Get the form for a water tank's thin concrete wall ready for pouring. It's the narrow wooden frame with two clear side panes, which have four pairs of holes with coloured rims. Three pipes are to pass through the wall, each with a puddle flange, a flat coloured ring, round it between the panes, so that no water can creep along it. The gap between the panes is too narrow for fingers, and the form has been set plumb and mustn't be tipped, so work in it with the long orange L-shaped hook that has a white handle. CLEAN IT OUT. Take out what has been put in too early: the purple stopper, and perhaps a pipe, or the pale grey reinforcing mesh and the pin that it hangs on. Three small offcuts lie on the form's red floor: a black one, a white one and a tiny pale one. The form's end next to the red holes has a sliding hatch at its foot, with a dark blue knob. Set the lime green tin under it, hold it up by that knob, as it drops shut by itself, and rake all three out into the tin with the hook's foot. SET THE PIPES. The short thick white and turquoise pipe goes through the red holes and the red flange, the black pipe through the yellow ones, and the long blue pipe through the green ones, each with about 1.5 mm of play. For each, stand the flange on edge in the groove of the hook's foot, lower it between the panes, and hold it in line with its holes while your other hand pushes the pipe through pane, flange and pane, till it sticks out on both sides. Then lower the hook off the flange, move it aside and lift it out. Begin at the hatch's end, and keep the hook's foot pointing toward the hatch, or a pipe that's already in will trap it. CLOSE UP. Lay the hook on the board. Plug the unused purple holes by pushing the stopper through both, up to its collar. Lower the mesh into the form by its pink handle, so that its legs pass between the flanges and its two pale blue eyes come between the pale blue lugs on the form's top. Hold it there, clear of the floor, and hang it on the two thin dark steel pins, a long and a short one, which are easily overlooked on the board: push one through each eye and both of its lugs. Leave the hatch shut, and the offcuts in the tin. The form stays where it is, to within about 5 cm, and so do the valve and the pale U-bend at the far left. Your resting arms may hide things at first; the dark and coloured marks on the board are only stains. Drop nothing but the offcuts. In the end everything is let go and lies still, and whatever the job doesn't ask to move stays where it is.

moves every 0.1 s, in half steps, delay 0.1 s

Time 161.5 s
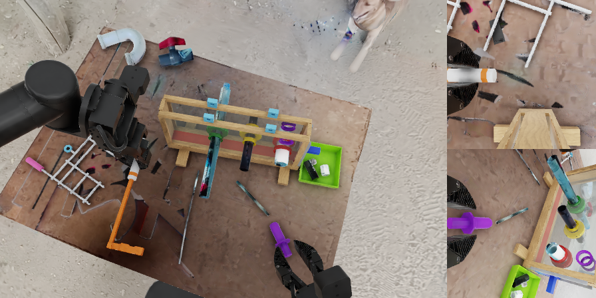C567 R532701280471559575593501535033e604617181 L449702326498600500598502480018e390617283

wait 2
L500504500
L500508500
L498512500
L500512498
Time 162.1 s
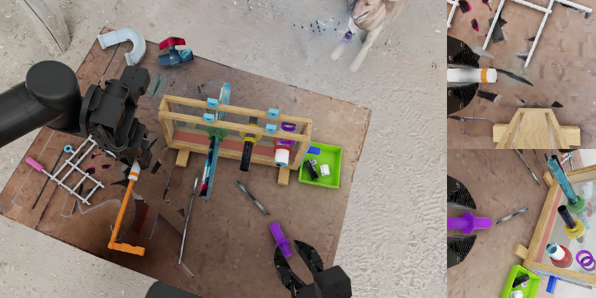C567 R532701280471559575593501535033e604617181 L449703327498600500598502481018e390617284

L498512499
L498512499e499492506
L498512499e499490506
L496510501
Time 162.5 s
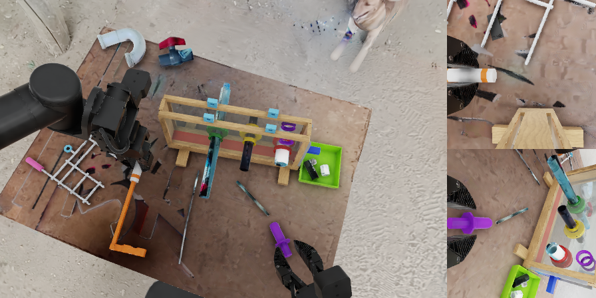C567 R532701280471559575593501535033e604617181 L449706326498600499598501480018e390618284

L499510502
L498510500
L498512500
L498512500
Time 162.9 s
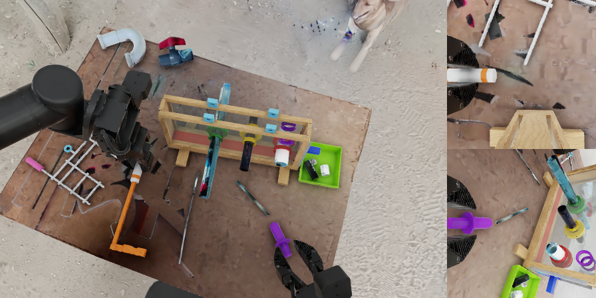C567 R532701280471559575593501535033e604617181 L449707326498600500598502480018e391617284

L498512499
L497512497
L497514497
L497514497
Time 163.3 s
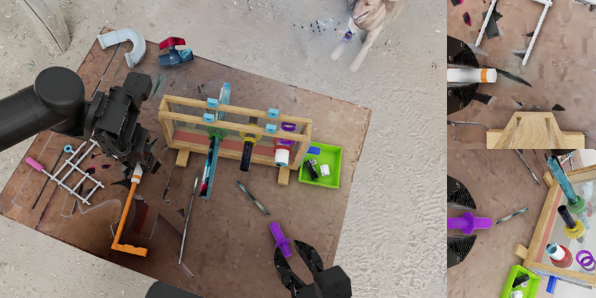C567 R532701280471559575593501535033e604617181 L449709327498600500598502481018e391618284

L500508498
L498504499
L498502499500500500521
L498500499500500500521
